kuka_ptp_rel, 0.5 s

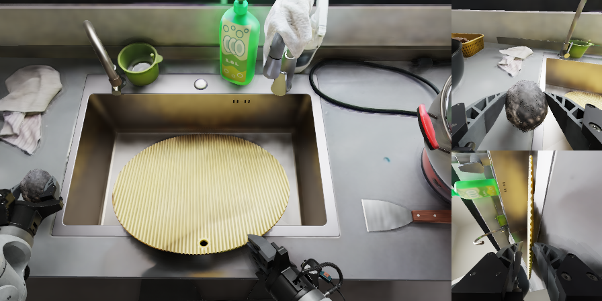R joints -161 -82 93 -141 102 26 -9, 206 -81 217, 74 53 -41, -49 0 -87, 22. L joints 109 26 -44 -137 -90 -46 44, 328 385 247, 84 19 -51, 23 -97 1, 62. Camera 98 -30 922, 42 0 -91, 0 -100 0

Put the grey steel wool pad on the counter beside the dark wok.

R: PTP_REL {A1 0.12, A2 0.09, A3 0.18, A4 0.17, A5 0.18, A6 0.15, A7 0.04}
R: GRIP(21.0)
L: PTP_REL {A1 -2.28, A2 -9.47, A3 4.79, A4 8.01, A5 7.07, A6 0.61, A7 0.12}
L: GRIP(21.4)
